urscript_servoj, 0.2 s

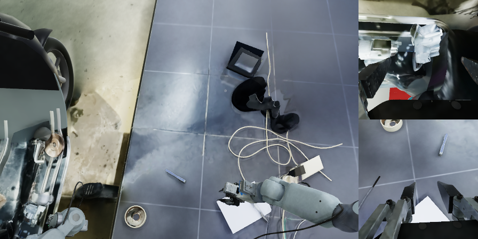R joints 27 24 -110 103 49 -1 -21, 343 -194 390, 12 56 -82, 97 -22 -1, 36. L joints 84 -24 -9 -107 70 43 87, 186 562 359, -10 64 -77, -99 -10 5, 101. Camera 79 -36 1670, 45 1 -89, -1 -100 -2
servoj([0.4633, 0.4258, -1.9158, 1.8050, 0.8469, -0.0100, -0.3606]) # right
rq_move(165) # right
servoj([1.4596, -0.4275, -0.1550, -1.8754, 1.2180, 0.7493, 1.5266]) # left
rq_move(1) # left

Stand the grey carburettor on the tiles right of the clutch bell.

rq_move(164) # right
servoj([1.4824, -0.4346, -0.1820, -1.8636, 1.2221, 0.7484, 1.5230]) # left
rq_move(0) # left
